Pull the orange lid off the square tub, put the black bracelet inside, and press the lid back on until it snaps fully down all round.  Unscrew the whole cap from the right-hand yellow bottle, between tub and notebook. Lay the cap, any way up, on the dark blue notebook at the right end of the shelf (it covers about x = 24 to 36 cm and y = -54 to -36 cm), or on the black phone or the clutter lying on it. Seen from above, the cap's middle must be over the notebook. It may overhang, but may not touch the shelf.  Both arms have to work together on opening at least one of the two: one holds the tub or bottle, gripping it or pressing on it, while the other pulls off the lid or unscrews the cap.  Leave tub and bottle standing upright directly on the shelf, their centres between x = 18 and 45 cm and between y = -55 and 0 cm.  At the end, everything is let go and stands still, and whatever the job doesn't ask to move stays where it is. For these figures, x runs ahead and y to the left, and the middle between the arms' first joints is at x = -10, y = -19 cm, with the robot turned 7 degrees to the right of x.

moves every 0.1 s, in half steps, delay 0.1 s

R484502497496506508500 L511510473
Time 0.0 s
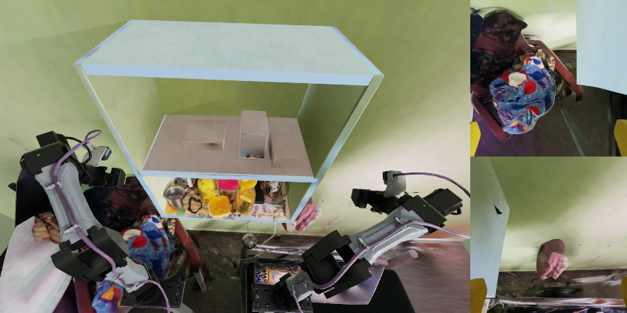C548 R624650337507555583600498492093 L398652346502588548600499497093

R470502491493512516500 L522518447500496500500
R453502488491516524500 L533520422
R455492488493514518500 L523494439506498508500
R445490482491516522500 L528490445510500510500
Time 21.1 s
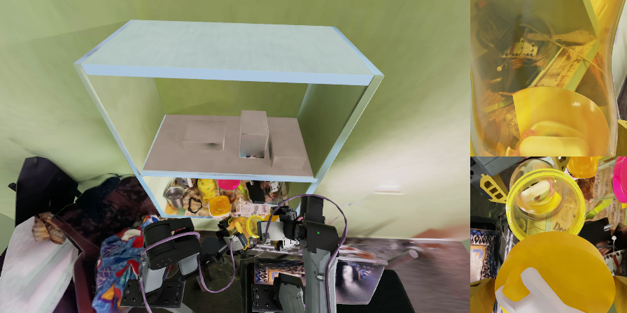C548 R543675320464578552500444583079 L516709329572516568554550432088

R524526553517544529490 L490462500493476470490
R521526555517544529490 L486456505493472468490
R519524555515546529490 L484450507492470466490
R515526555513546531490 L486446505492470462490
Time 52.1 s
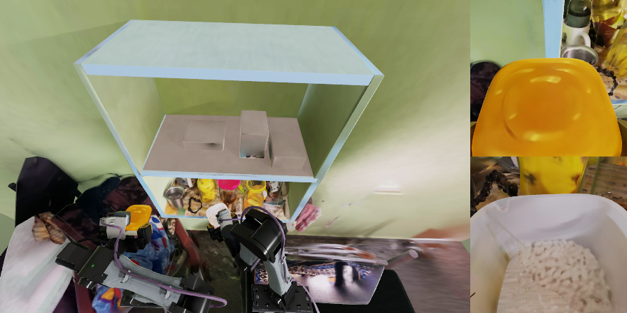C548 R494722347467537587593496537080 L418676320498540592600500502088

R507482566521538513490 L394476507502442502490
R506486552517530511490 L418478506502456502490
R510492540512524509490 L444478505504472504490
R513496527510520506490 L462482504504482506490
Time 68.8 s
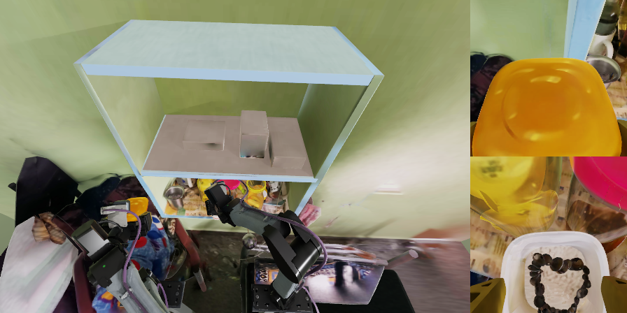C548 R493703355485577562597499525065 L421677329495546589600498507088

R526470445500502494500 L527524525
R543484436500504490500 L521520523500492500490
R561490427500506490500 L529516525502492500490
R572484417500508490500 L549518530502498500490
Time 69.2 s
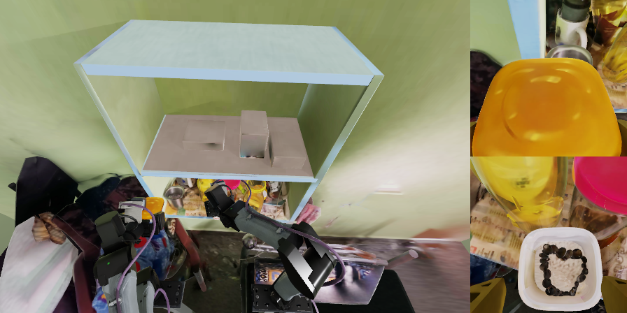C548 R494697349483575563596499527065 L431681331504550586600496498088

R557482437502508492500 L527512525504492500490
R561486441502510494500 L521508525506486498490
R573498439502510492500 L527510527508484496490
R587500428500510490500 L553514530506492496490
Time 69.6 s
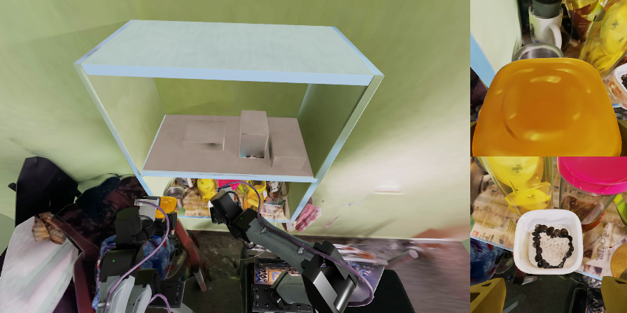C548 R501692340483574566596499527065 L443683333513551585599495488088

R569498443502508492500 L533512527506488496490
R572502451500510492500 L527506527508482494490
R582512450498510490500 L533502525512480491490
R598514446498512490500 L559504519512486491490
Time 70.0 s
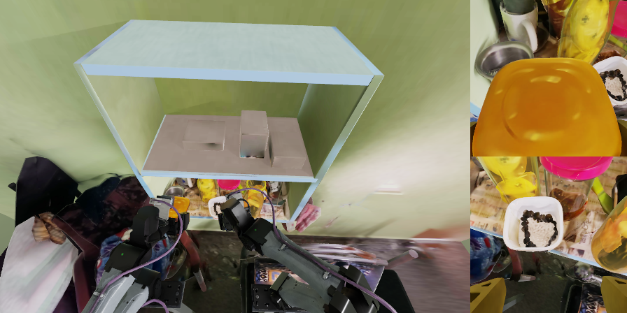C548 R509689333483572568597499526065 L455685334519553583598493482088

R582512458498510490500 L537504520512484491490
R582514464496510490500 L531502519514478491490
R587518468493508488500 L535500516516476489490
R598518463491508488500 L561500511516482489490
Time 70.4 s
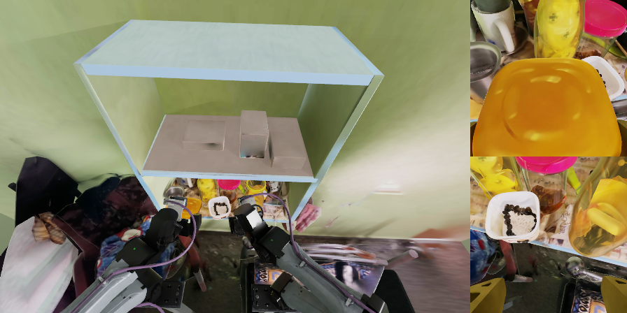C548 R521686330487570571598499519065 L466687334522552583597491479088

R574518465492504490500 L539500514514478489490
R567514467490502490500 L533500515516474489490
R567512469488500493500 L541496510520472489490
R581504472488504495500 L558498503519476487490
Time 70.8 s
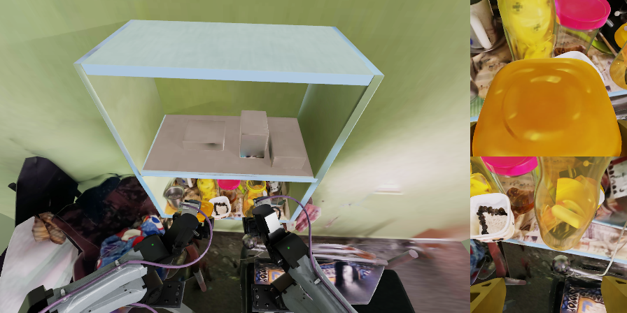C548 R534684328493570571599497512065 L477690332522552583597492479088

R555500473490500496500 L538490508519476487490
R543482478496494498500 L535490512521472485490
R541466482498494500500 L544486510527472485490
R555458485502500500500 L560490505527474485490
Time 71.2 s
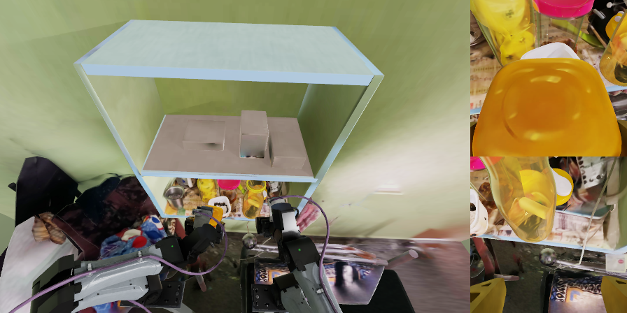C548 R546681327499571570600496505065 L487696330519550584598495481088

R535466484 L542486508525474485490
R505484484500488500500 L529482513525472483490
R487498485496486502500 L523480515527474483490
R485502485498488502500 L523490511523476487490
